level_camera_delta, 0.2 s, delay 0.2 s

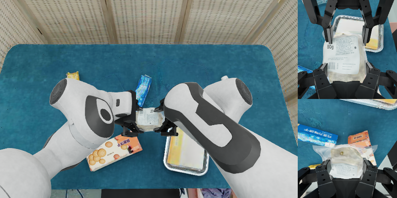R 36 684 191, -57 82 2, 1 2 -100, 58. L -22 694 192, 57 82 1, 2 0 -100, 65. Camera 880, 1 93 37, 100 -1 0

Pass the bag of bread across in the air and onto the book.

R496506504497499501460 L502497502500500500520
